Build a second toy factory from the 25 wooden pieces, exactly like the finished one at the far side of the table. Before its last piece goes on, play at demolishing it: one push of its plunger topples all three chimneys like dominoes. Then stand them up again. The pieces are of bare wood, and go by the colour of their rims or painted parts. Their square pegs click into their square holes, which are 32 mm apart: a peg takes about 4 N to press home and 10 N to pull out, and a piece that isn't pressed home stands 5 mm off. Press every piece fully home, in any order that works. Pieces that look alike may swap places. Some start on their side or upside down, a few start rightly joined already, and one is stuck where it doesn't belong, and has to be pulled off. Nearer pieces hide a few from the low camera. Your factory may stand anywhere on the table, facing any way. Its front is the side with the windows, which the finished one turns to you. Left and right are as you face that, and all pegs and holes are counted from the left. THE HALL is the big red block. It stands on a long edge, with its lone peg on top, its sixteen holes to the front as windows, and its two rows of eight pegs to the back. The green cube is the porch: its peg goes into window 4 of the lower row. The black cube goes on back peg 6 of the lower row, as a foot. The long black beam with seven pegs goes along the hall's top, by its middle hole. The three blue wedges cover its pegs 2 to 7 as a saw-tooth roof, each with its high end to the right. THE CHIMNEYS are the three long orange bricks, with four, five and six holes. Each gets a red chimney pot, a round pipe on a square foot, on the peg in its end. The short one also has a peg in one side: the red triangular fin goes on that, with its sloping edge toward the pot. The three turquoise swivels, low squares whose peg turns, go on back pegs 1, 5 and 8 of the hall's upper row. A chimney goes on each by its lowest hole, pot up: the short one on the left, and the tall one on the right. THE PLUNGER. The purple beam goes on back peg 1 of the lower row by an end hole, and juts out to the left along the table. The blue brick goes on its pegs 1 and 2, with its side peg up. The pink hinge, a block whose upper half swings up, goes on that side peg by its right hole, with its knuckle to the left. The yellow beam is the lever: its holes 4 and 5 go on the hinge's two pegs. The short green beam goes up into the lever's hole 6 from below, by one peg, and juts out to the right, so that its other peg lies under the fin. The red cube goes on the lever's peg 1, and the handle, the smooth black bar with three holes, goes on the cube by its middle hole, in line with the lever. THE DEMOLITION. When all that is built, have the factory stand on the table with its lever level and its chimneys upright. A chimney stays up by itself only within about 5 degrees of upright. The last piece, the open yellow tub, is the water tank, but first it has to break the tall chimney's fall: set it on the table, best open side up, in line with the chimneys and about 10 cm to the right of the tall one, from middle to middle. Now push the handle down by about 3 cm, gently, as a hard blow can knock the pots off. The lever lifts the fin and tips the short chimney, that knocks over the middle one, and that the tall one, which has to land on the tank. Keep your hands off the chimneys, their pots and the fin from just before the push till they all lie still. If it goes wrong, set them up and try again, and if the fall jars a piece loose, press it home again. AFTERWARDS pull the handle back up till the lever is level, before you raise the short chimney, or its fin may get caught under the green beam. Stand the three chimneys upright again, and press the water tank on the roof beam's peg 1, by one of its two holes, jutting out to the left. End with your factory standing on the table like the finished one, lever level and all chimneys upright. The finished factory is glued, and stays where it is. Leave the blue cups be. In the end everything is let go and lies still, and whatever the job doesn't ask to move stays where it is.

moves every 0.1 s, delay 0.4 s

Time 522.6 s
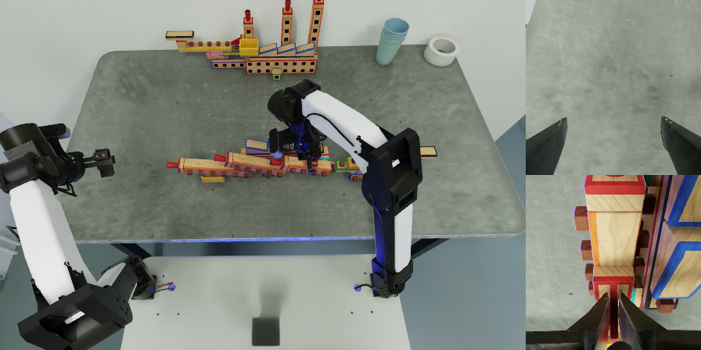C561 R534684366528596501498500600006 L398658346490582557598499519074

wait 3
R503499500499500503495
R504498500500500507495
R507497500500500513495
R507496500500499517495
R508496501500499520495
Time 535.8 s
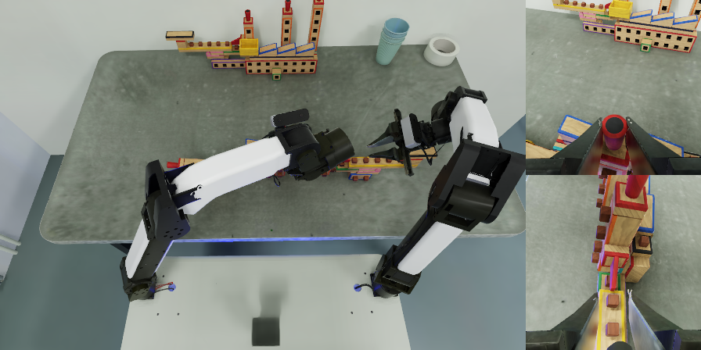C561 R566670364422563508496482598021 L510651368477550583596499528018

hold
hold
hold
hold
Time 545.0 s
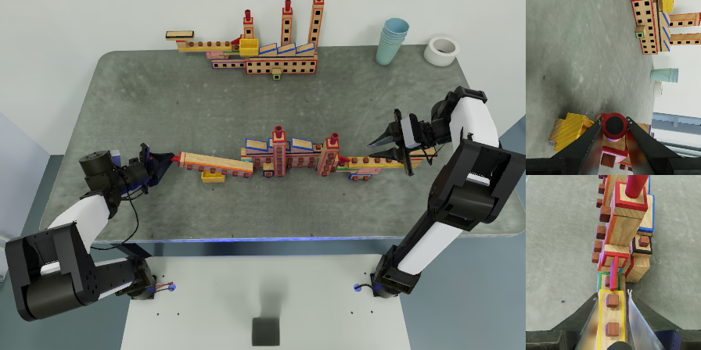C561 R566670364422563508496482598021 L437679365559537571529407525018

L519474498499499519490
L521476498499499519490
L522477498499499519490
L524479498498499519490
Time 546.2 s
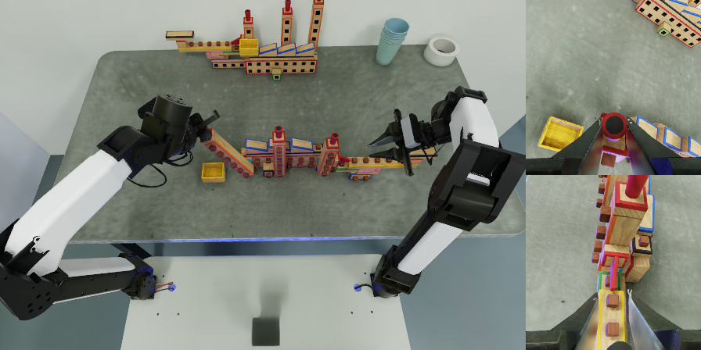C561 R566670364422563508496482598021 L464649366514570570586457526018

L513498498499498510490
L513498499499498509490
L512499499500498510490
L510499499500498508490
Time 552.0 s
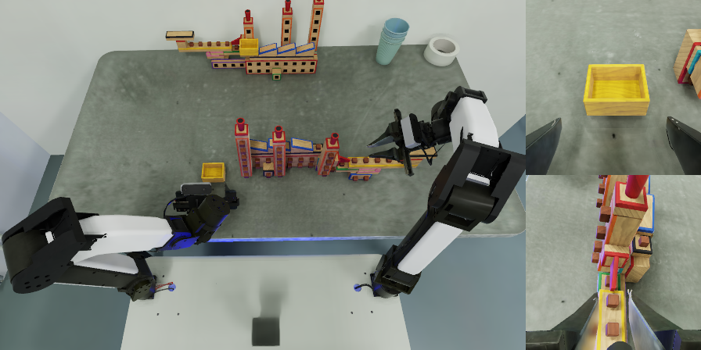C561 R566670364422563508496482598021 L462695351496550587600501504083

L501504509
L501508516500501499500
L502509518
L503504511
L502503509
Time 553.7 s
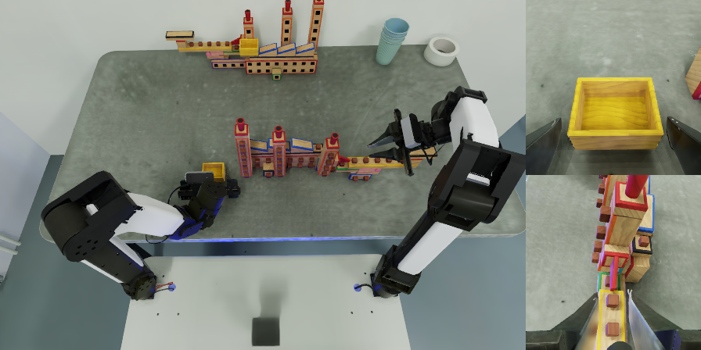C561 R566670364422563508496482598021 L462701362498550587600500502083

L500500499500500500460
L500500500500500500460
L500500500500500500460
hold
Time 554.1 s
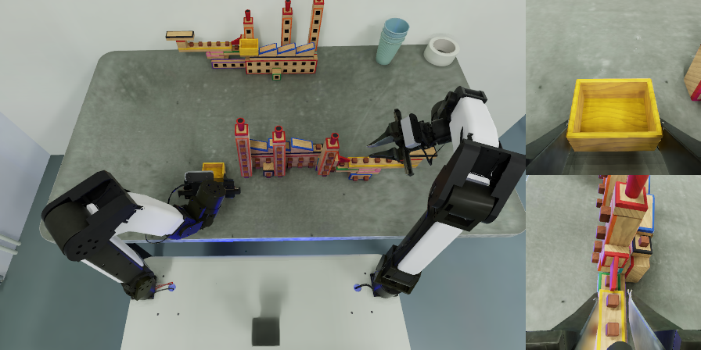C561 R566670364422563508496482598021 L462701363499550587600499502063

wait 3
R497499498497506501540 L502487493501501501490
R493498497493512503540 L505474486501502501490
R494497498494512503540 L503476488501501502490
R494496500494511504530 L504486482501502504490
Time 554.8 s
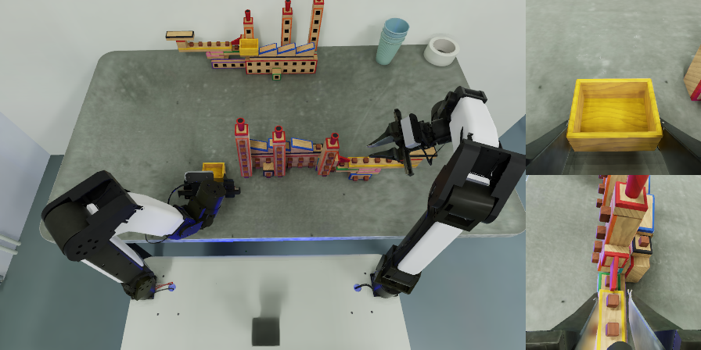C561 R566670364422563508496482598021 L462701363499550587600499502064

R493496499493512504518 L509489473502505505490
R492496499493512504506 L511488471503505505490
R493496499493512503500 L513489472504505506490
R493496499492513504500 L515490472505506507490
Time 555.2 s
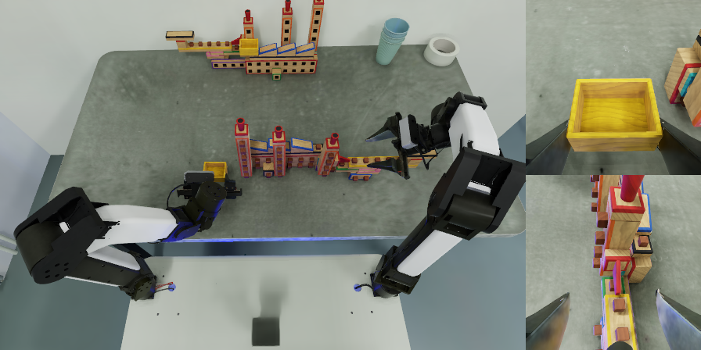C561 R565670362423562512506488599072 L464694359502548588600500498064

R493496498492513504500 L518489472505507506490
R493496499493513504500 L521488474505507506490
R493496499493513504500 L523488476506507507490
R493495500493512504500 L522489479506507507490
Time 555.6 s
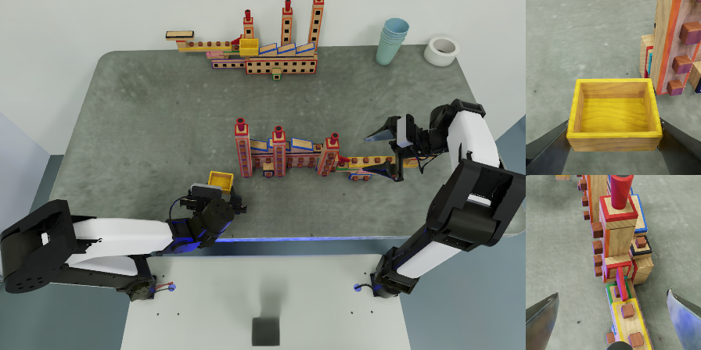C561 R563669361423561518521498598083 L471690347508546588599508487064

R492495499493513504500 L525488483506508507490
R492495499492514504500 L530487487506510507490
R494496500493513504500 L527488490506509507490
R494496500493513504500 L529488496506509507490
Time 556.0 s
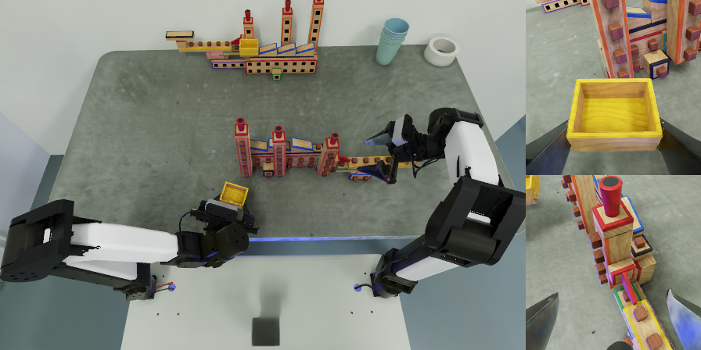C561 R560668359424561524536508593083 L480687337516542589595518475064

R494496499493513503500 L533486500507509508490
R495496500494512502500 L532487501506509506490
R496498500494512502500 L533488505505510506490
R495498500493513502500 L535489509505511507490
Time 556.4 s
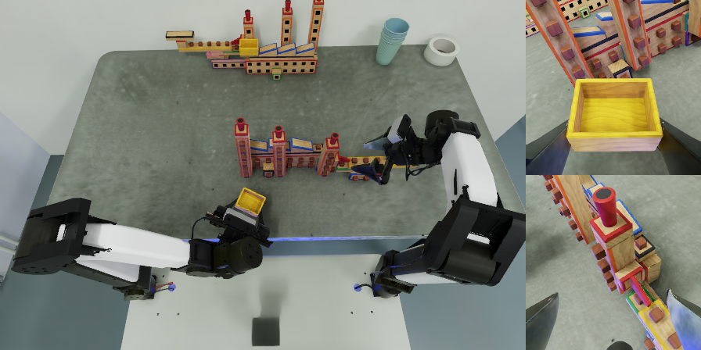C561 R558667357426561529548518586083 L490684332523539589590526465064

R495497500493513502500 L537488511505511507490
R496497500493513502500 L536488514505510506490
R496497500494513502500 L536489518505510506490
R496496500494513502500 L535489519505510506490
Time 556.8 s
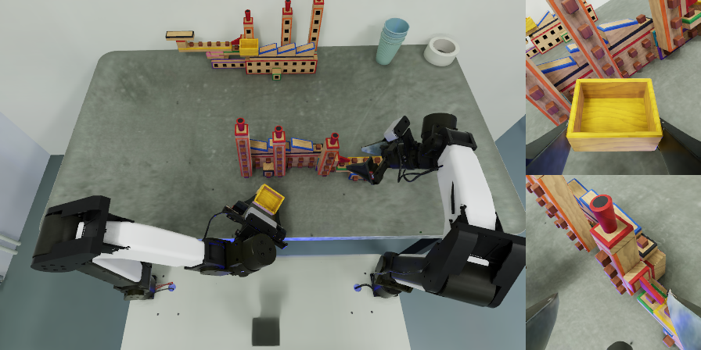C561 R555666356428561534560529575083 L503680333531536588581538456064

R496496501494513502500 L534490521505510506490
R496497501494513502500 L533491523505509505490
R496497501494513502500 L532491524504508505490
R495495500493516503500 L520494515502506503490
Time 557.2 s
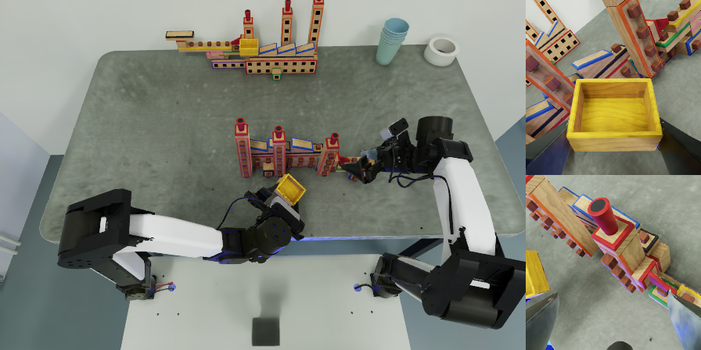C561 R552665354432563539569537562083 L516677339539534585572547448064

R494494499491518503500 L508497505501503501490
R493494499491519504500 L502501500
R494495500490520504500
R494494500490521504500
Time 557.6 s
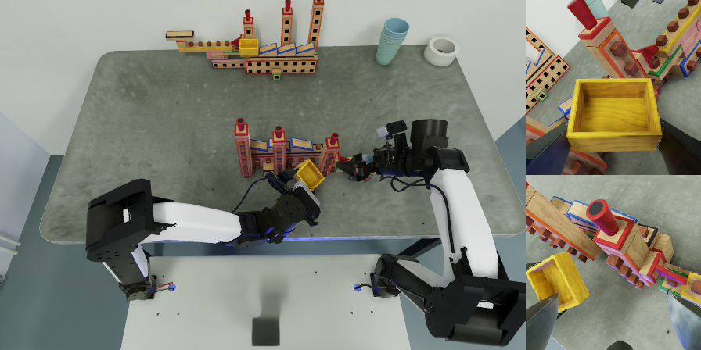C561 R550664353436565542576545547083 L527674347545533583563554444064

R494494500491521503500
R494492500491521504500
R495491501491521504500
R495491500491521504500
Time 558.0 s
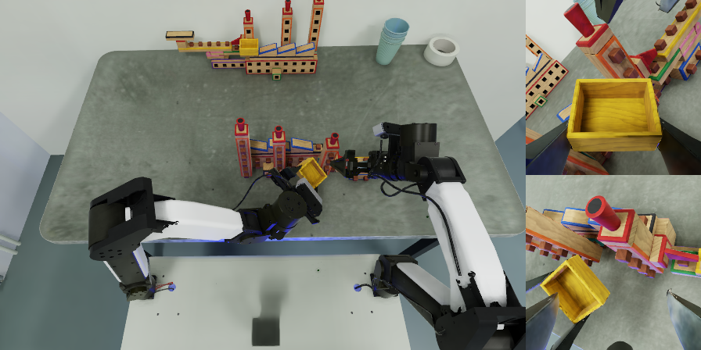C561 R546663350443569545582553523083 L528674348546533582561555443064

R494492500492521504500
R494492499492521504500
R494491500492521504500
R494492500491521504500
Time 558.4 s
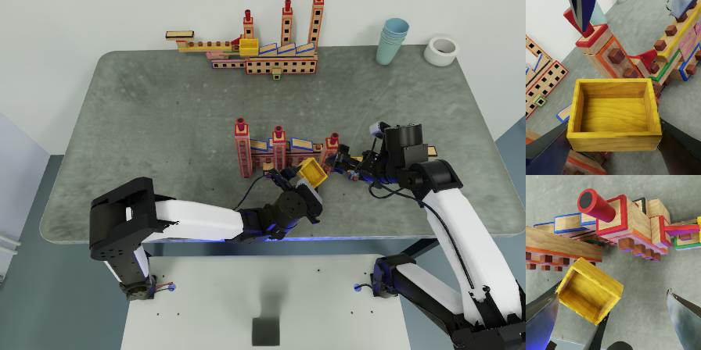C561 R543662348451574547582557496083 L528674348546533582561555443064

R494493500491521504500
R495497503494518503500
R497499506497513502500
R497500508499510502500
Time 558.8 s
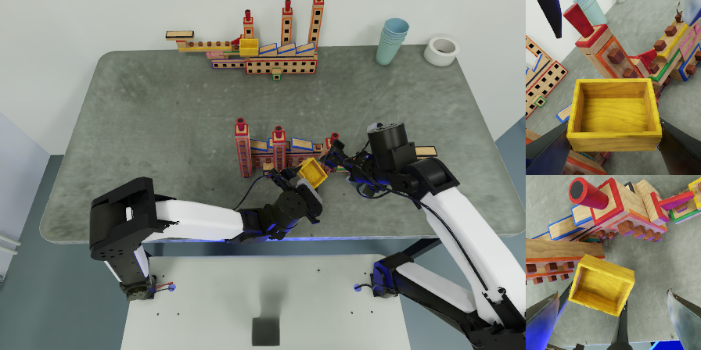C561 R540661346457578546577558474083 L528674348547533582561555443064

R496500508500508502500
R496499508500508502500
R496500508500508501500
R498498508502506500500
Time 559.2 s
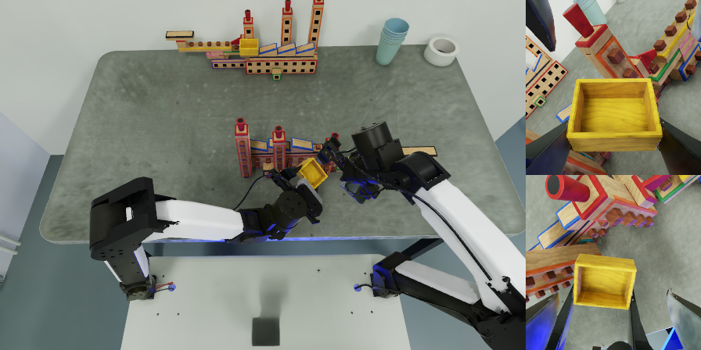C561 R537662345464583543568555452083 L528674348547533582561555443064

R499495508503504500500
R500493508504502501500
R501494507504502501500
R500494506504502500500
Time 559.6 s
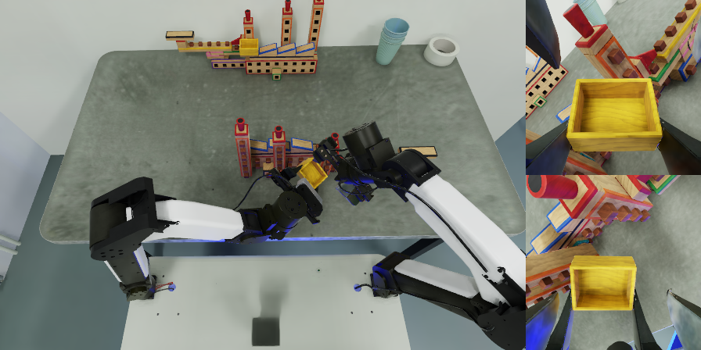C561 R536664345467585542564553444083 L528674348547533582561555443064

R500495506504501500500
R501496505
R501497503
R501498502
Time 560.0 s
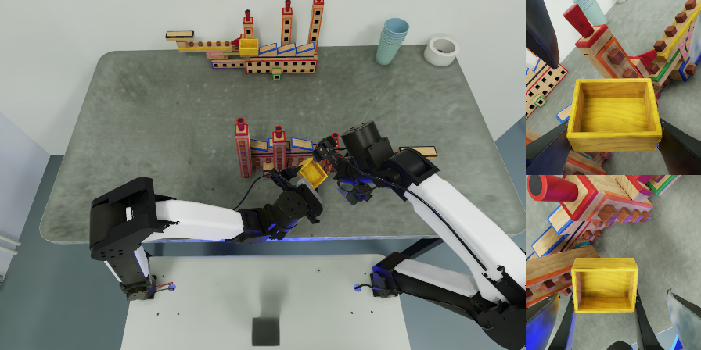C561 R535663346467584543563553443083 L528674348547533582561555443064

hold
hold
hold
hold
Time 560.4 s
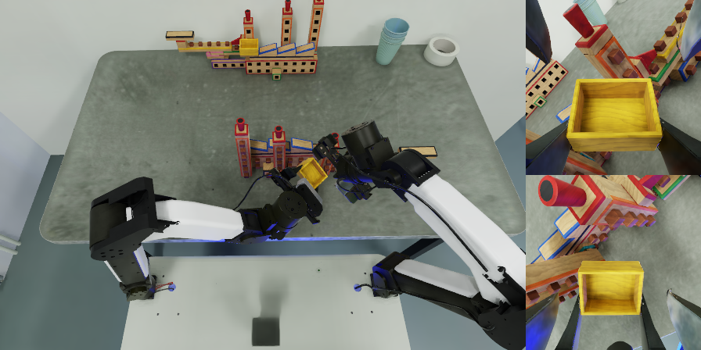C561 R535662347467583545562555444083 L528674348547533582561555443064

R497506504
R495513508
R496512505
R496512504
R496511505
R495513505
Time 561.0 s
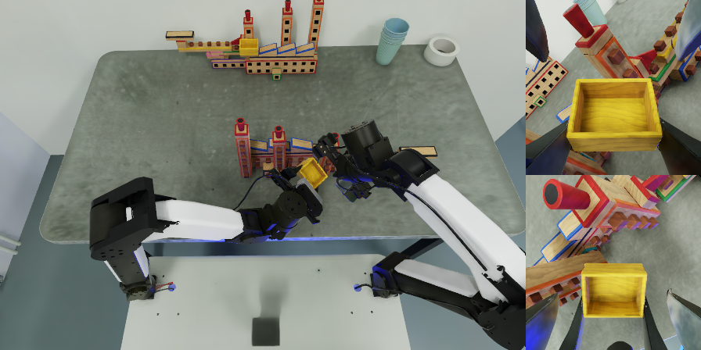C561 R535662348467583546562556445083 L528674348547533582561555443064

R497509503
R497507502
R497508502
R497509502499501500500
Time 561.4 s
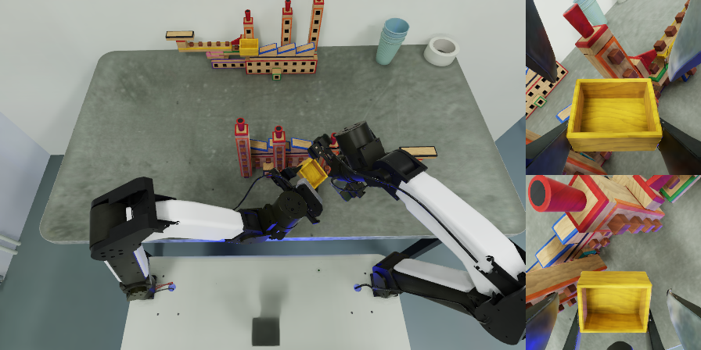C561 R534667350467583546562555444083 L528674348547533582561555443064

R497509502
R497509503
R497508501
R498505500
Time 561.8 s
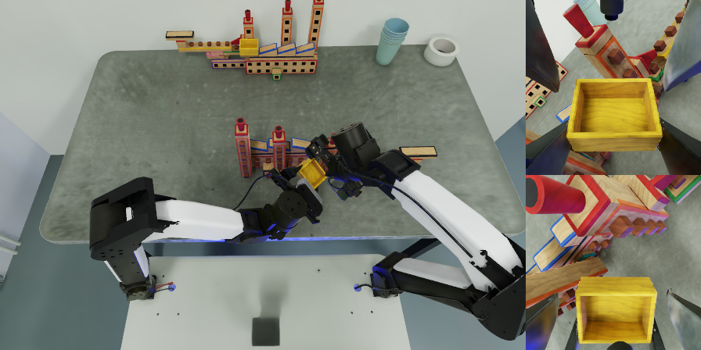C561 R532669352467582546562556445083 L528674348547533582561555443064

R499503499
R500503498500500500460
R500503498500500500460
R500503498499500499460
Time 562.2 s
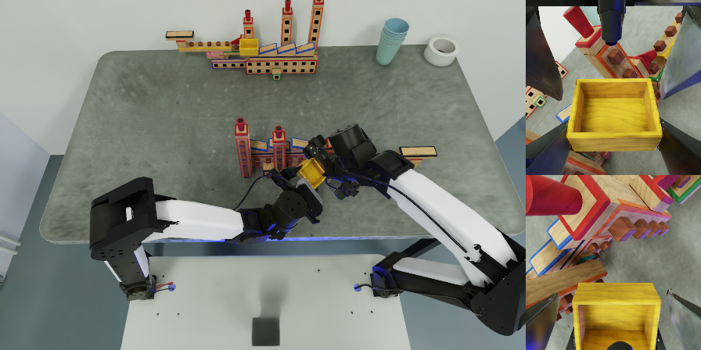C561 R532671353468583546562555444083 L528674348547533582561555443064

R499502499499500500460
R499501499499499500460
R499501498499499500460
R499501498
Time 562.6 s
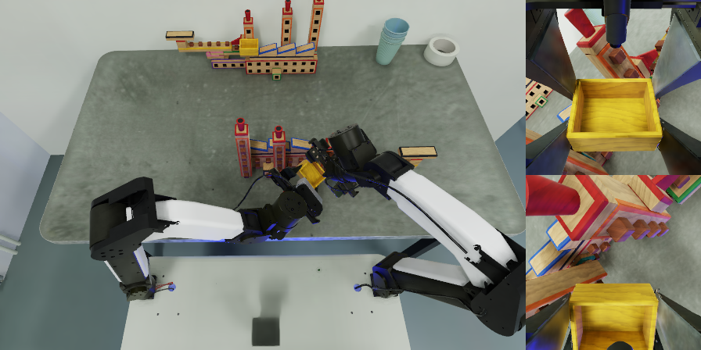C561 R532672353468582547562556444064 L528673348546533582562555444064

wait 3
L500499500500500500524
L500499500500500500524
L500499500500500500520
R501498503
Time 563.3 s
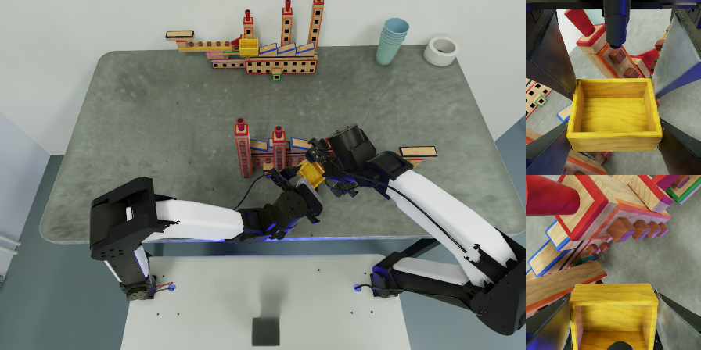C561 R532672353468582547562555444064 L528674348546533582562555444064

R500497503
R500498503
R500498502
R501498502 L492493490
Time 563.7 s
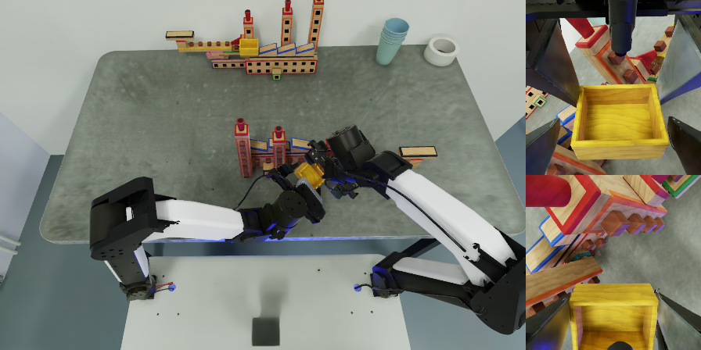C561 R531673352468584544563554444064 L528674348547533582561555443086

L485486479
L487488481
L485485490499497501500
L481478495499496502500
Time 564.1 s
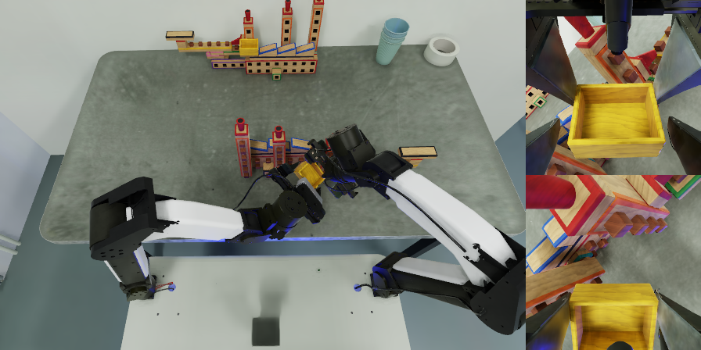C561 R531672352468583545562555444064 L528673348547533582561555443086

L480474496499495501500
L478475501498494501500
L475477506497494502500
L473475509498493502500
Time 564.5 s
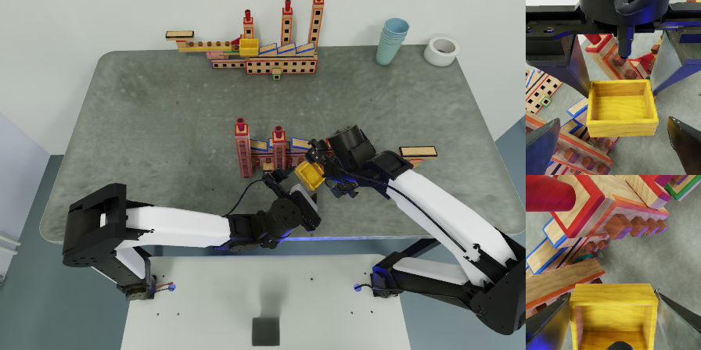C561 R531672352468583545562555444064 L523666342547533582561555443086

L471478511498492502500
L469481511497491503500
L470483511497491503500
L478489508498494502500
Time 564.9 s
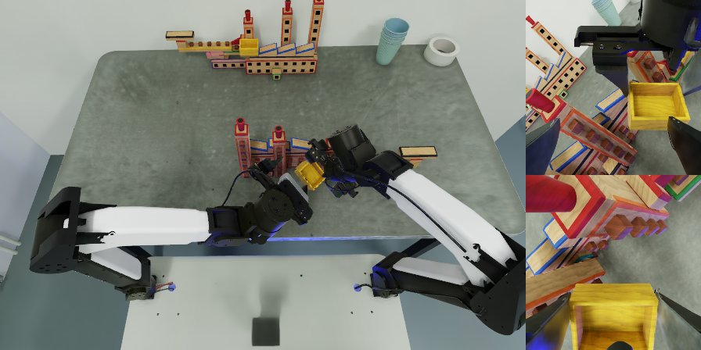C561 R531672353468583546562555444064 L516655342542535584564554446086

L481494507498495502500
L482495507498495501500
L483495507498495501500
L486496505499496500500
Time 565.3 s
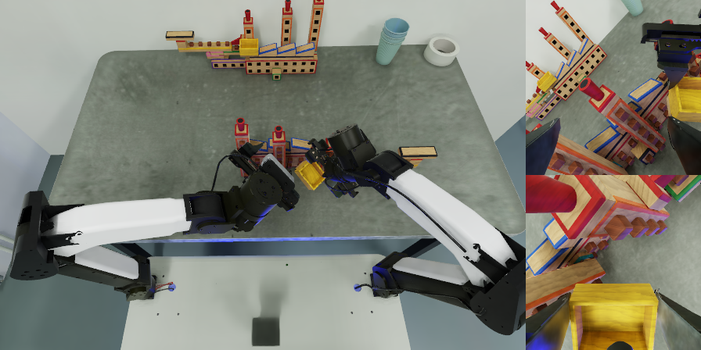C561 R532672353468583546562555444064 L506647345533538586568554450086

L488497504499496500500
L490497504499497500500
L490498504499497501500
L491497504
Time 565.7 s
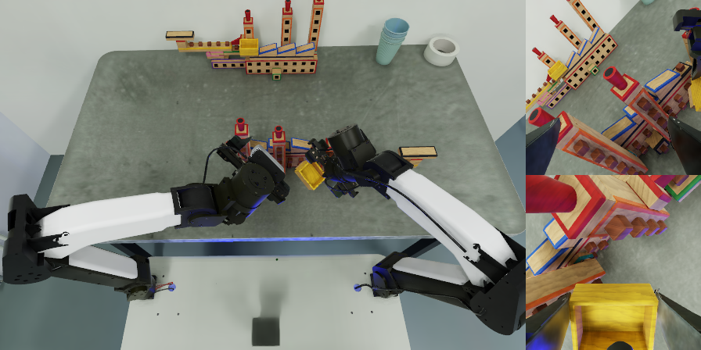C561 R532672353468583546562555444064 L500645348528540587570554453086

L491497503499497500500
L492497503
L495498502
L498499501
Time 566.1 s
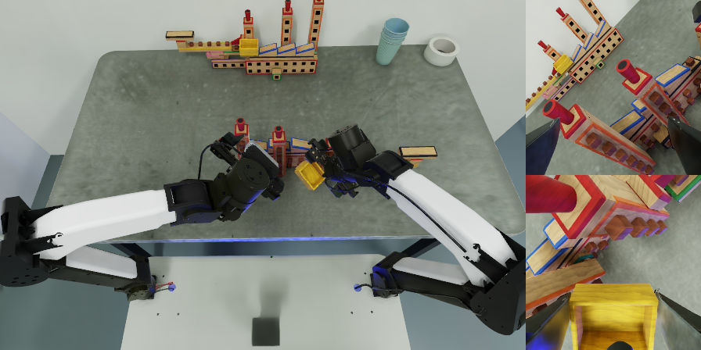C561 R532672353468583546562555444064 L496644349525541587571554454086

hold
hold
L485498506499496500500
L471497511497492501500
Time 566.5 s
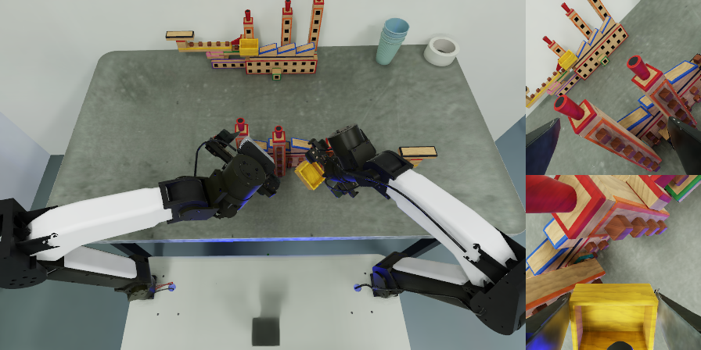C561 R532672353468583546562555444064 L494643350523542588571554455086

L463495514497490501500
L463497513496490502500
L463498513496490502500
L463498513496490502500
L463498513496491502500
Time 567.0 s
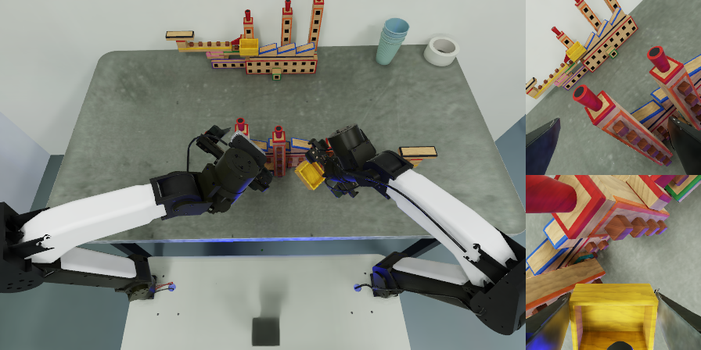C561 R532672353468583546562555444064 L487642352517544588574554459086

L463498513496491502500
L464498513496491502500
L464498513497491502500
L464498513497491502500
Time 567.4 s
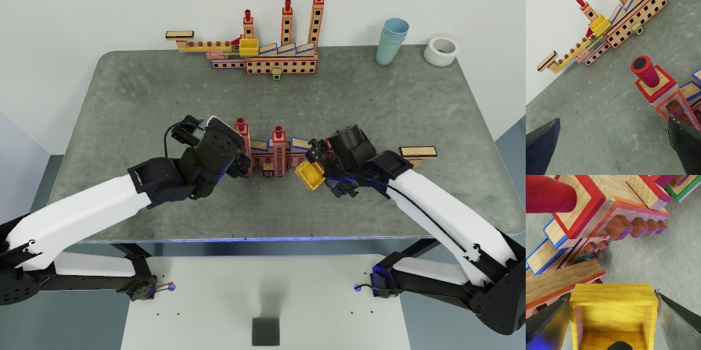C561 R532672353468583546562555444064 L473640357504548588578554467086

L464498513496491502500
L464500513496492502500
L464503513496492503500
L465504513496492503500
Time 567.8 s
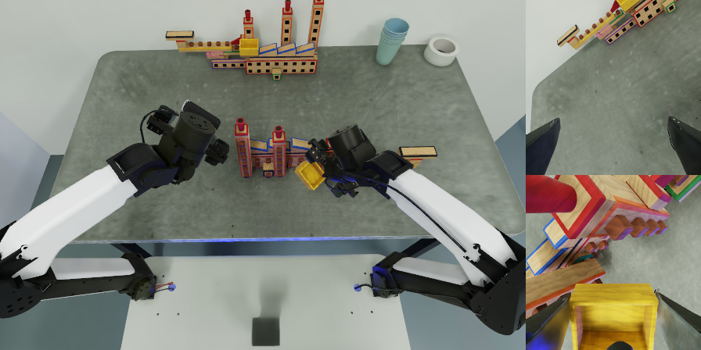C561 R532672353468583546562555444064 L459639363492552585581553475086

L466508513496492502500
L467513513496492502500
L468515513497492502500
L471519512497493502500
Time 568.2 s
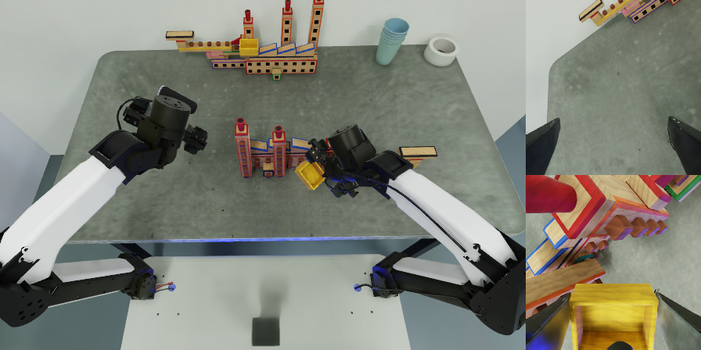C561 R532672353468583546562555444064 L445639368480555581583554484086

L473523512498494501500
L474525512498494501500
L478528511498495501500
L482531509499496501500
